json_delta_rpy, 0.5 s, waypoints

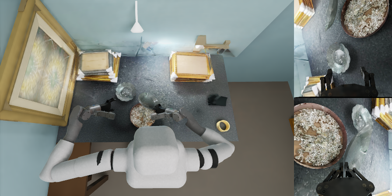R 338 -19 119, 37 62 -69, 82 13 56, 4. L 351 278 198, 38 -55 -74, -77 25 -58, 72. Camera 58 34 1259, 31 0 -95, -2 -100 -1

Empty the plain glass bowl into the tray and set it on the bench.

{"right": {"position": {"x": 66.2, "y": -19.0, "z": -26.7}, "rotation": {"roll": -14.7, "pitch": -15.4, "yaw": -2.3}, "grip": 0.00}, "left": {"position": {"x": -0.1, "y": -0.1, "z": 0.0}}}
